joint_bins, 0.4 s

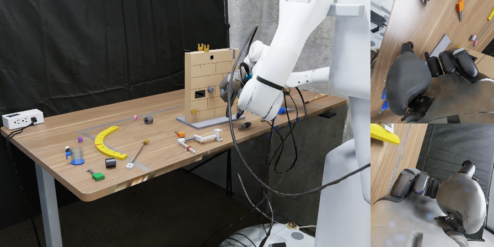R joints -49 -30 -20 -78 38 16 4, 655 -183 186, 39 92 1, -84 35 41, 95, tips -95 -112 222, -93 -224 221, -38 -138 130, -17 -140 127, 0 -149 119. L joints 52 31 50 -133 98 18 -74, 369 61 62, -7 42 -91, 99 -11 -13, 42, tips -58 145 220, -60 199 221, -22 149 125, -2 151 121, 15 158 110. Camera -520 1135 496, 69 -64 -32, -68 -73 0

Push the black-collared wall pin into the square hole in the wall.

128 128 128 128 128 128 128 255 128 128 128 128 128 128 128 128 128 128 128 128 128 128 128 139 94 143 146 175 125 129 111 128 128 128 128 128 128 128 128 128 128 128 128 128 128 128
